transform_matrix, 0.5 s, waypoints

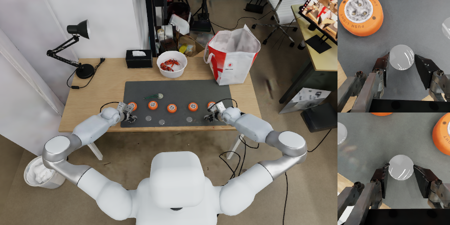R 575 -261 13, 43 26 -87, 52 -86 0, 40. L 595 252 14, 42 -28 -86, -55 -84 0, 40. Camera -110 22 1262, 51 -1 -86, -4 -100 -1
right matrix: 0.742 0.516 0.429 0.575 0.446 -0.857 0.259 -0.261 0.501 -0.001 -0.866 0.013; gripper: 0.040
left matrix: 0.720 -0.550 0.423 0.595 -0.475 -0.835 -0.278 0.252 0.506 -0.001 -0.863 0.014; gripper: 0.040

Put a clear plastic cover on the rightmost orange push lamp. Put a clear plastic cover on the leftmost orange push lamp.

right matrix: 0.730 0.537 0.423 0.618 0.464 -0.844 0.271 -0.286 0.502 -0.001 -0.865 0.060; gripper: 0.033
left matrix: 0.707 -0.572 0.416 0.637 -0.496 -0.820 -0.284 0.264 0.503 -0.006 -0.864 0.063; gripper: 0.033
